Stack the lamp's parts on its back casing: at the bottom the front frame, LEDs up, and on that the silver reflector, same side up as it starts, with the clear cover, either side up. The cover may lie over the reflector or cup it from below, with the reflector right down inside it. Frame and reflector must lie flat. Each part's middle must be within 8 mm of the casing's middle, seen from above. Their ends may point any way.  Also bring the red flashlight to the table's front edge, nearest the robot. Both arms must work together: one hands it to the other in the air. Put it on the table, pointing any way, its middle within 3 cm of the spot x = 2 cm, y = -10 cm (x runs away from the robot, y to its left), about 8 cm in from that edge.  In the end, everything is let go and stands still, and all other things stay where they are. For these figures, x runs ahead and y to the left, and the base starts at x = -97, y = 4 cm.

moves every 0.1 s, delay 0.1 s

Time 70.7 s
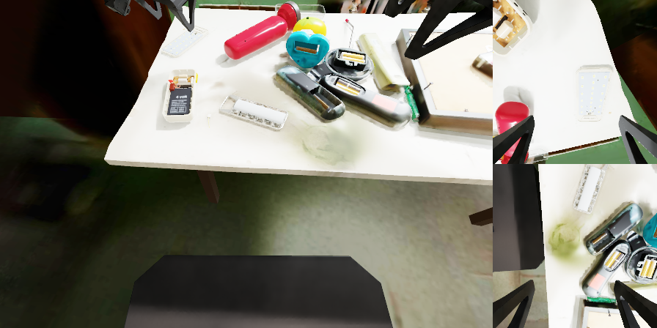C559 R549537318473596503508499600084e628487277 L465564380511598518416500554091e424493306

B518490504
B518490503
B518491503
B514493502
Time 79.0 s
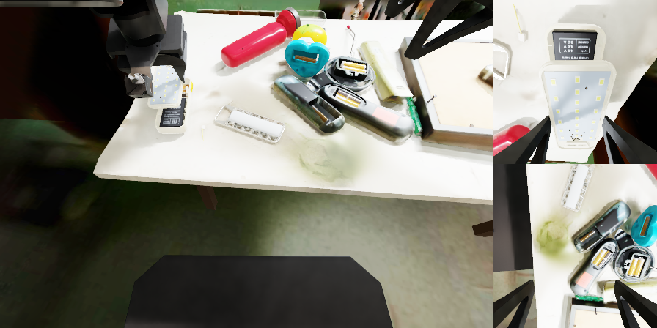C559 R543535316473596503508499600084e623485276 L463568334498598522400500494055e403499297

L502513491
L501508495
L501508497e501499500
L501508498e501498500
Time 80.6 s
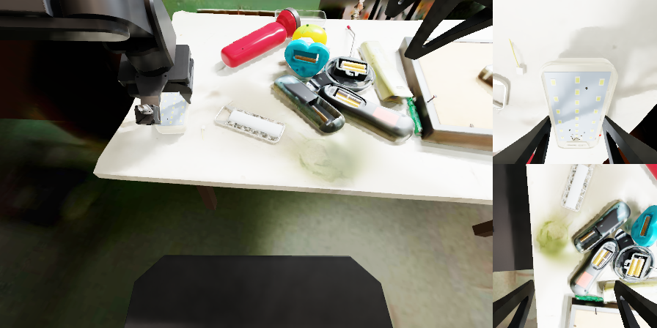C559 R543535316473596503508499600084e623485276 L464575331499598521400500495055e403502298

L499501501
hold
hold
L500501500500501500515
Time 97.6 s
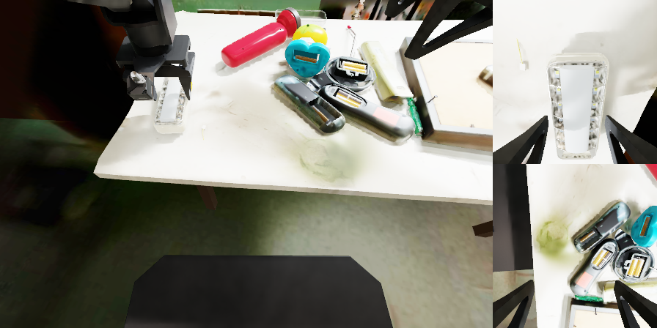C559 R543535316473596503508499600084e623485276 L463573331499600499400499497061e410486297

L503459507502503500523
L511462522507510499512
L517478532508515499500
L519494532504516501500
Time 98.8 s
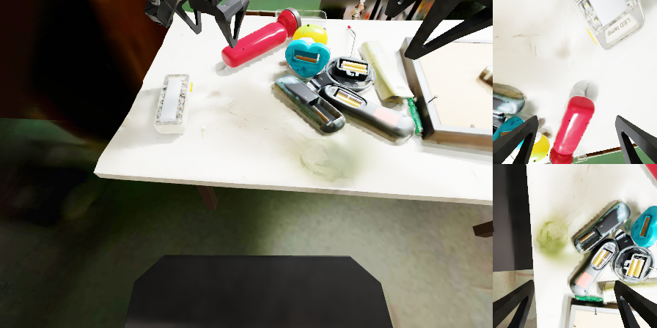C559 R543535316473596503508499600084e623485276 L485558358509599511421500562083e425484304

L512499520502505498500
L511498519503507499500
L512498520503507500500
L510499516502505500500
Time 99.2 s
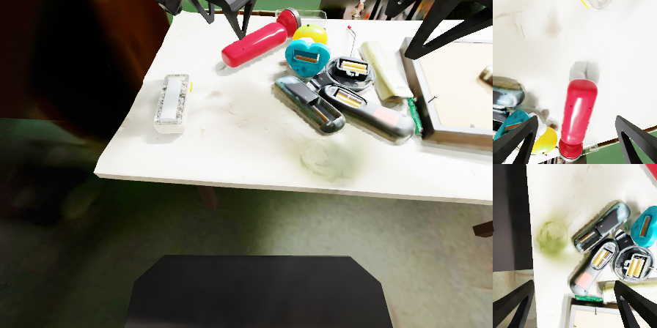C559 R543535316473596503508499600084e623485276 L490558363513598512429501570083e428487306

L506499514502503500500
L506499512502503500500
L506500511502502500500
L507500510502503500500
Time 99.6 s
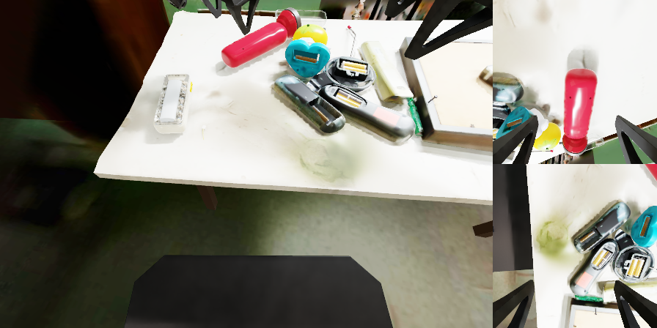C559 R543535316473596503508499600084e623485276 L492557367515598513432500574083e431488307

L507500510502503500500
L506500511502503500500
L505500509
L503500506
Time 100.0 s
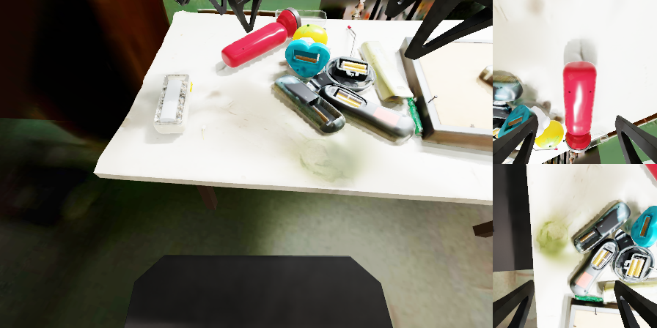C559 R543535316473596503508499600084e623485276 L493557369516598513436500577083e433488308

L502500504
L502500504
L502500504
L502500504
L502501502
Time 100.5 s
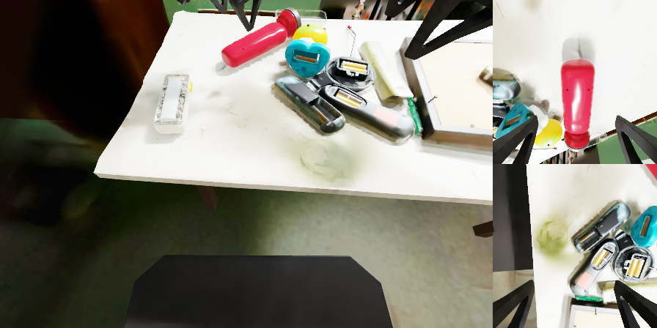C559 R543535316473596503508499600084e623485276 L494557369515598514436499577083e434489308

L502501501
hold
hold
hold
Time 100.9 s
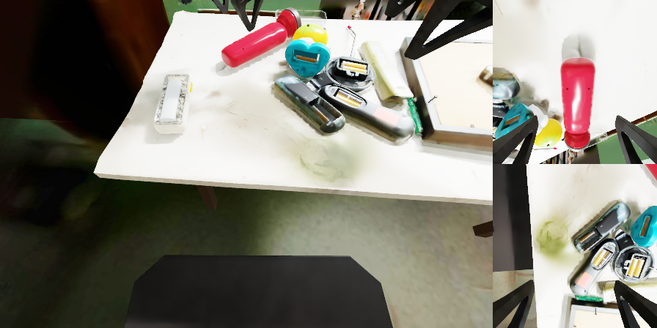C559 R543535316473596503508499600084e623485276 L494557370515598514436499577083e434490309

hold
L500508501501500498500
L500516502502500497500
L498527500501500497500
L497530499
L494521497
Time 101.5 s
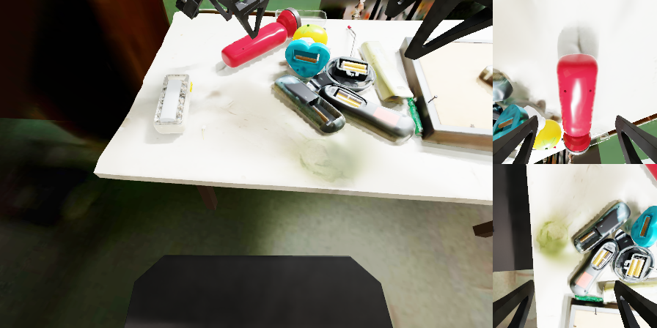C559 R543535316473596503508499600084e623485276 L496563371520597517437499577083e434492310

L494518498
L494517499
L493521497
L493521497
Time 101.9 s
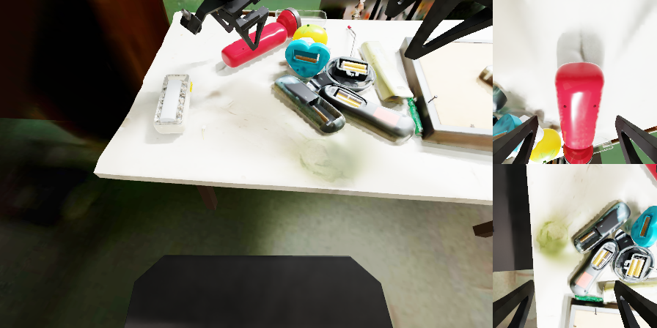C559 R543535316473596503508499600084e623485276 L496570371520596517437500577083e434496311

L494516498
L494512499
L494511499
L494511500
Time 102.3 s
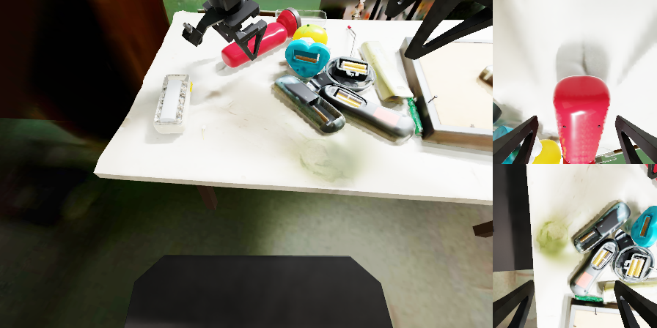C559 R543535316473596503508499600084e623485276 L496574371521596517437500578083e434499312

L494512500
L494512500
L495509499e496507500
L495506499e496506500
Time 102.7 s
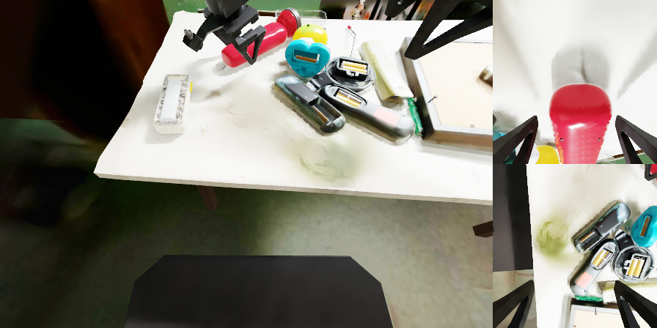C559 R543535316473596503508499600084e623485276 L495577371519597517437498577083e434500312

L498503499
L498499500
L497498501
L497499501
L497499501
L497498501
L498499501
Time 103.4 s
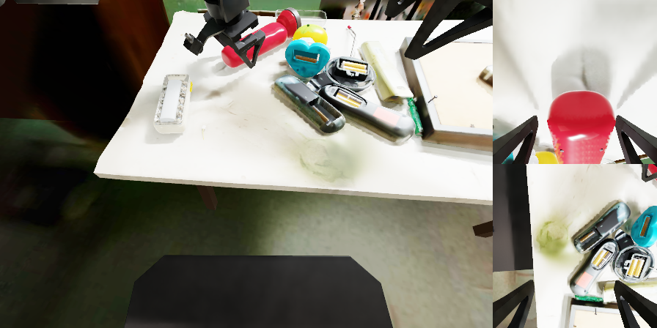C559 R543535316473596503508499600084e623485276 L495578371519597516437499577083e434502312

hold
hold
hold
L500499500501500500460
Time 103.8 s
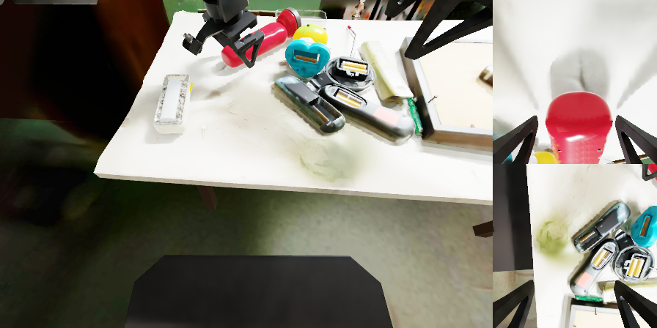C559 R543535316473596503508499600084e623485276 L495578371519597516437499577083e434502312

L500499500501500500460
L500500499500500500460
L500500499500501500460
L501500499500501500460
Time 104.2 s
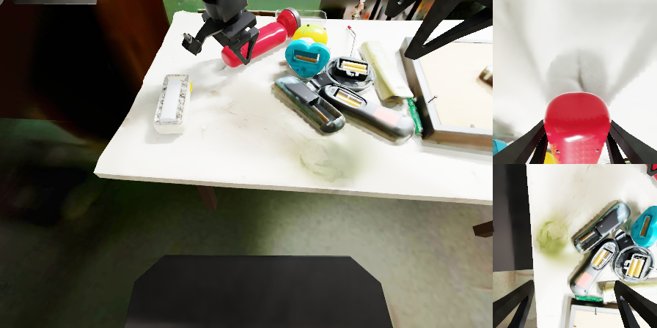C559 R543535316473596503508499600084e623485276 L494578371519597517436499577056e434502312

L500500499500500500460
L500490500
L501479499
L501466499
Re497488496 L503454502
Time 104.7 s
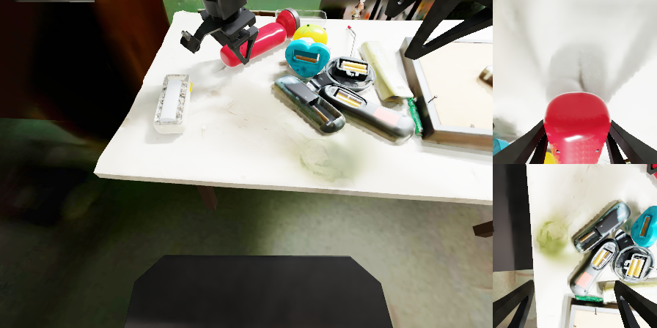C559 R543535316473596503508499600084e622484275 L493576369517598514436500577056e433499311

Re496485495 L505452505503501498490
R502499500 L506451504503501498490
L504453501502501498490
L503456501503501498490
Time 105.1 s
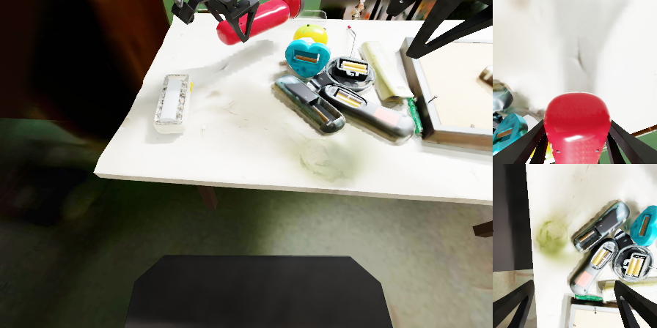C559 R543535316473596504508499600084e622481274 L493561370517598514436500577056e431493309

Re495488497 L503464488503507498490
Re495486496 L503474472502514498490
R502499501 L503483473501512499490
L503489472501512499490
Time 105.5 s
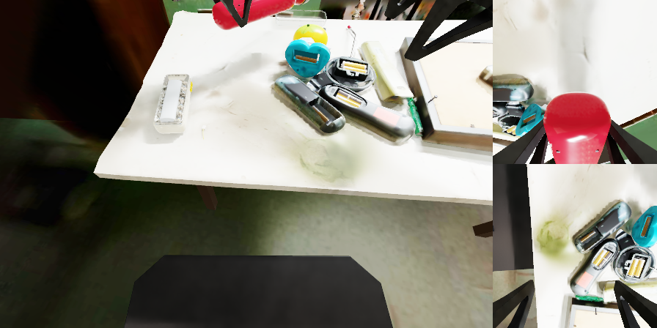C559 R543535316474596503508499600084e621479274 L493554364520597512445501583056e427488306

L504491468502515499490
L503492472502513499490
R495501502e492490501 L503492472502513499490
R488500503e488488505 L503492469503516499490
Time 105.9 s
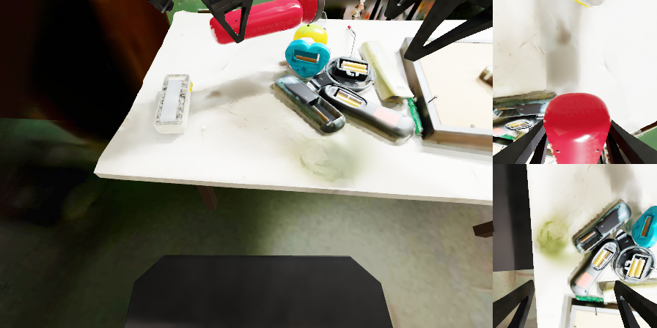C559 R542536316472596503509500600084e619478275 L493555351522597508461502592056e421487304

R489500503 L503492473502513499490
R483501503 L503492472502512499490
R477502506 L503493468503515499490
R478502504 L502492472502513498490
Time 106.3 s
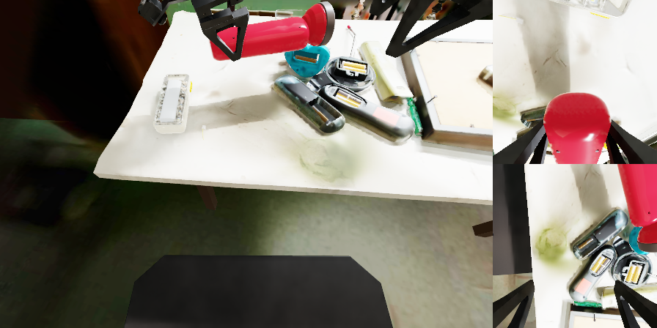C559 R536535318473596504509499600084e615475278 L492556339523597504479501598056e416487301

R481503503 L503493475502511498490e490500494
R483503504 L502493479502510499490
R483502503 L503495478501511499490
R485502501 L503497481501509499490
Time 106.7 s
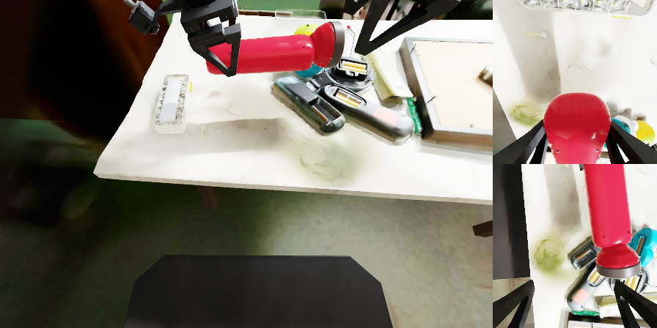C559 R529536320474597503508499600084e609473282 L492556330524597500494501600056e413487299

R489501502 L502496487501506499490
R491501501 L502496490501505499490
R491501501 L503496491501504499490
R491501501 L502496491501504499490
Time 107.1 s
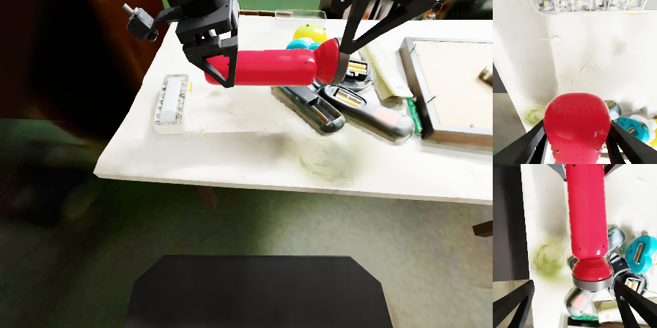C559 R526536320474597504508499600084e606472284 L492556326524597498499502600056e412487299

R491502500 L502495491502505499490
R492501501 L502495492502505499490
R492501501 L502495492501504499490
R494501501 L503495495501503499490
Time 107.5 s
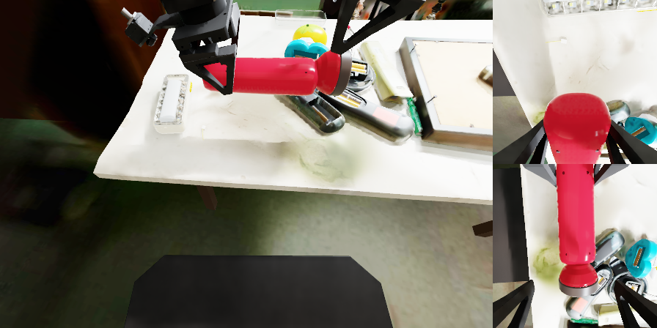C559 R524536321474597503508499600084e605472285 L492557323524597497504502600056e411487299

R496501500 L502495498
R497501499 L502495500
R497501499 L503494500
R498501499 L503494500
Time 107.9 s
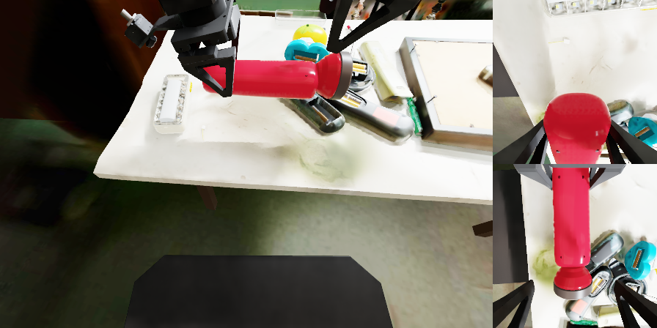C559 R523536321474596503508499600084e604472286 L492557322524597497505502600056e411487299

L503495500
L502496500
L501497500
L501497500
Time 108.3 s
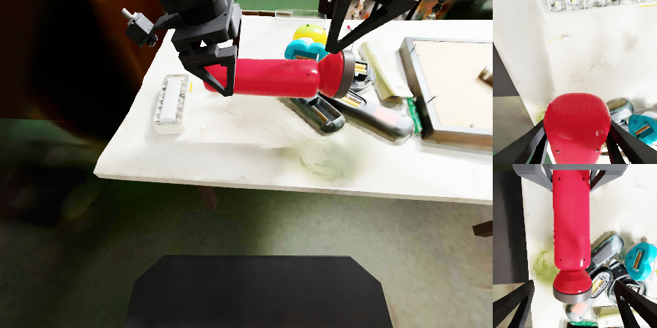C559 R523536321473596503508499600084e604472286 L492556322524597497506501600056e411487299

L500497501
L500499500
hold
hold
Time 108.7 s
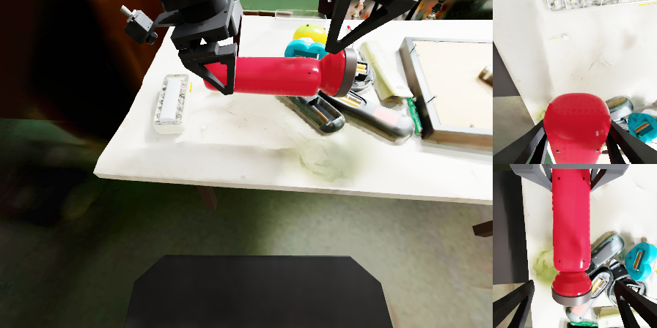C559 R523537321473596503508499600084e603473287 L493556322525597498507501600056e411487298

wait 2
R496509499
R492517498
R492526497
R493527494
R495525495
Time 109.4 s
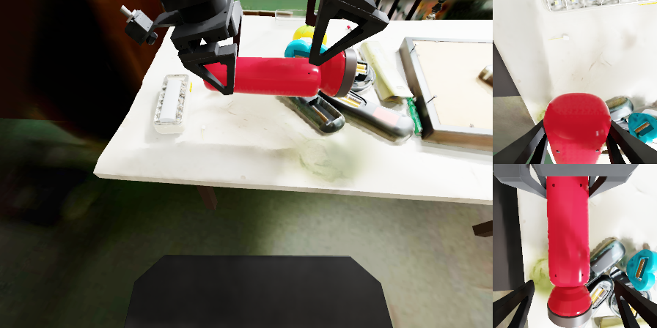C559 R519542322472596504509498600084e602475289 L493556322525597498507501600056e411487298

R498517496
R500514497e499510506
R500514498e500510506
R498514496
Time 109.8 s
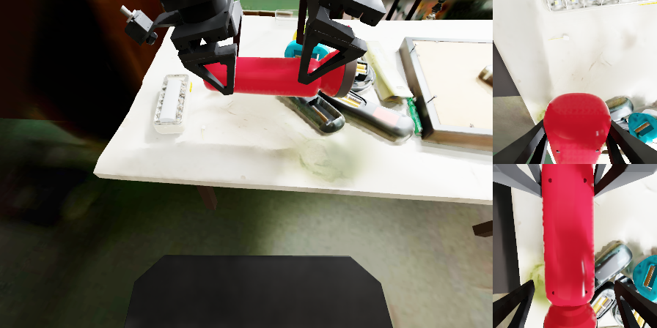C559 R518548321473596503509499600084e600478293 L493556322525597498507501600056e411487298

R499509497
R499508498
R499509498
R499510498
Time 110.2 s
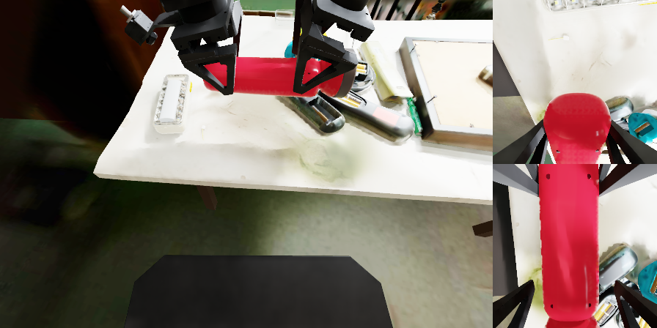C559 R517552321472596503509499600084e599480294 L493556322525597498507501600056e411487298

R500510498
R501508498
R502506498499499499460
R503505498499499499460
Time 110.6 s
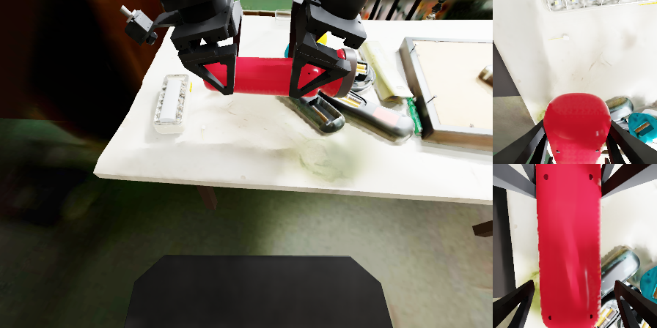C559 R516553321472596503509499600070e599481295 L493556322525597498507501600056e411487298

R503504499500500499460
R503504500500500499460
R503504500500500499460
R503504500500500499460
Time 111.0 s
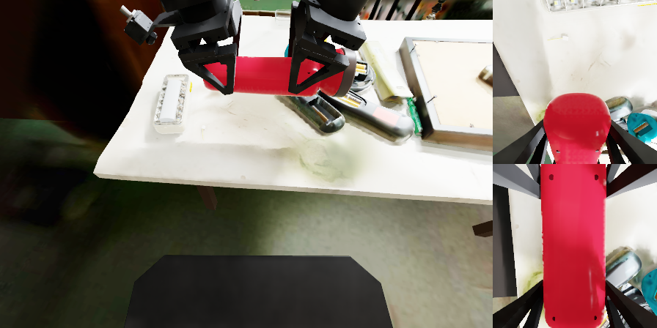C559 R516553321472596503508499600060e599481295 L492556322524597498506500600056e411487298

R503504500
R503503500
R503503500
R503503500
R503503499
R503502499
R503502499
R502502499
R502502499
R502502499
R503502499
R503502499
R502502499
R501502499
R502502499
R502502499 L500500500500500500529
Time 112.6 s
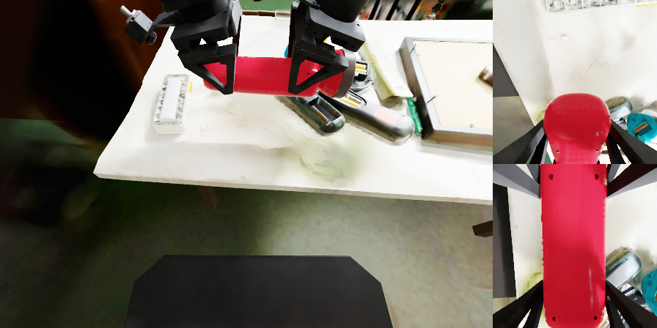C559 R515554321471596503508499600060e599481296 L492556322524597498506500600056e411487298

R502502499 L500500500500500500529
L500500501500499500525
R493491501 L499503501500499500506
R494489502502500503490 L499504500
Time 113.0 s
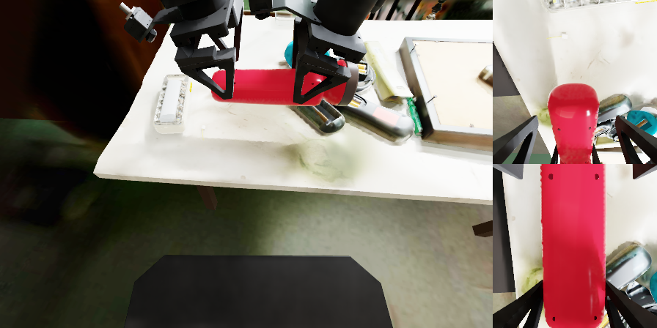C559 R518557320475597501508501600060e598482296 L493555322525597499507500600083e411486298

R496492502 L499503500
R498494502 L499503500
R499496501 L496494500
R499498501 L494484500
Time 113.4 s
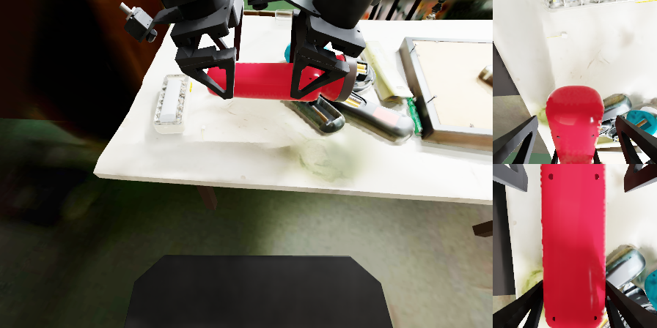C559 R516555320473596503507499600060e599482296 L493555322525597498507500600083e410485297

L491471502
L490460505
L492467507503498499500
R500503494500502500490 L482478504502495499500
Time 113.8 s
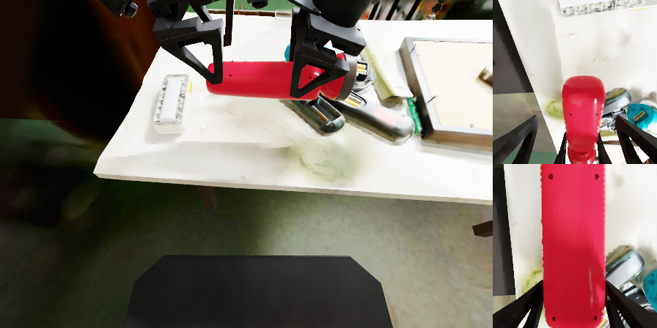C559 R516555320473596503507499600060e599482296 L490544321525597498508500600083e406482293

R501507489500504499490 L471485497500493499500
R502509483499502499490 L467486495501493499500
R504513479498503499490 L469492490501493499500
R507516477498506498490 L468499486500493499500
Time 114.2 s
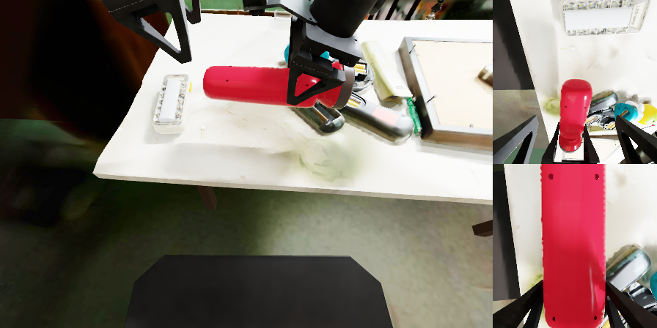C559 R515556317473596505513498599060e599482296 L480539320527596501499500600083e399480286

R508519472498506498490 L463502484500493500500
R506515477498503499490 L475502489500495500500e482498477
R506517480498502499490e505513503 L477501490500495500500
R506521484498504499490e504517506 L470502489500494501500
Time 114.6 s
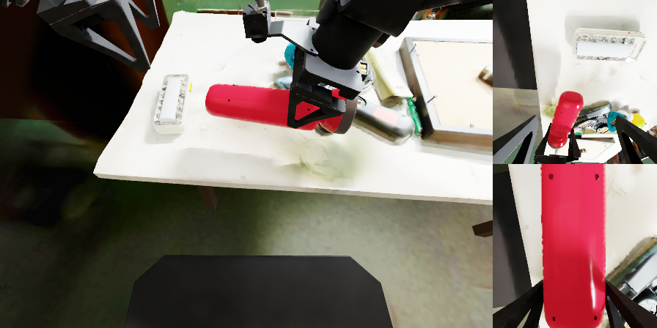C559 R516561310474596508522497598060e599483296 L468538316528596504490499599083e387482274

R505524480497503499490 L462502486500492499500
R503516485 L475502490500494499500
R503517491 L477501490500495500500
R502520496 L474502489500495500500
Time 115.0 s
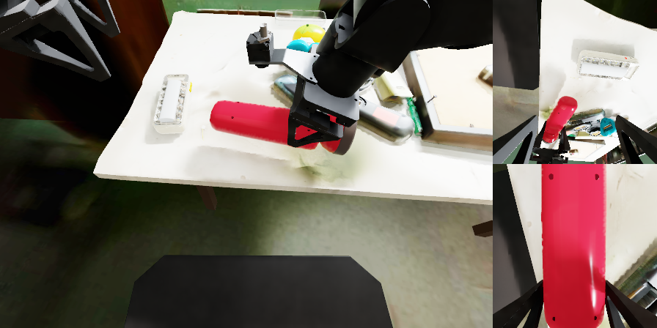C559 R517565306474596508525499597060e600487297 L457539312529596506481500598083e380485264

R504523495e500520508 L469502490500493499500
R503521495e501521507 L475502491500494500500e487506474
R501513495 L487501494500497500500e494500485
R500509497 L489500495500498500500
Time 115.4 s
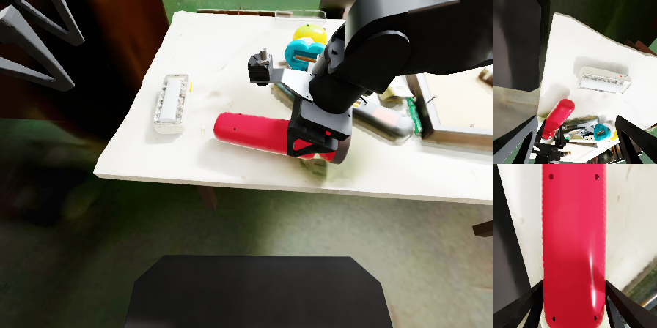C559 R518572305475597506525500597060e600491299 L448539309529595508474500597084e375488255

R500509499 L488502495500497500500
R500510497 L487502495500497500500
R502511497 L489501495
R502511497e502513503 L491501497500498500500
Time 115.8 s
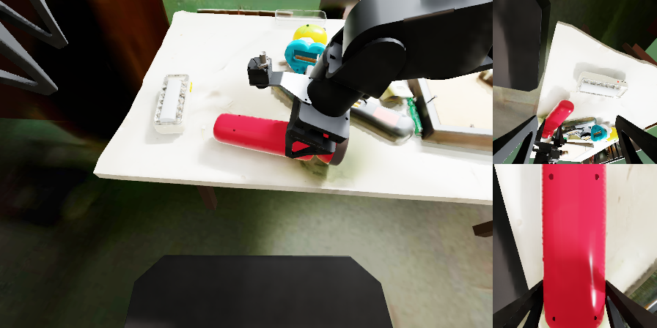C559 R517573306475596508525499597060e600493300 L443539307529595509472500596084e372490251

R503512497e502514503 L491501497
R501510496 L493501497
R501508499 L496501498
R501509500 L498501499
